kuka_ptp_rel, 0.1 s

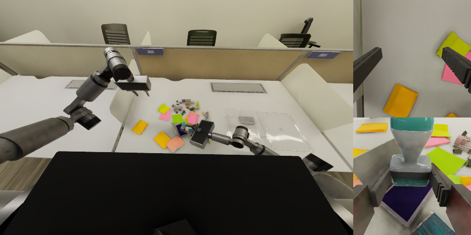R joints 127 -57 -147 -107 51 35 -2, 437 -39 59, 47 77 -43, 85 -52 0, 37. L joints -143 -84 142 -96 -32 111 -58, 616 232 171, 33 0 -94, 0 -100 0, 68. Torso joints 648. Base. Head 0 58. Camera 145 0 637, 54 1 -84, 2 -100 0

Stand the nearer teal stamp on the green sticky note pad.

R: PTP_REL {A1 0.00, A2 0.00, A3 -0.05, A4 0.10, A5 0.00, A6 0.05, A7 0.00}
R: GRIP(28.8)
L: GRIP(68.2)
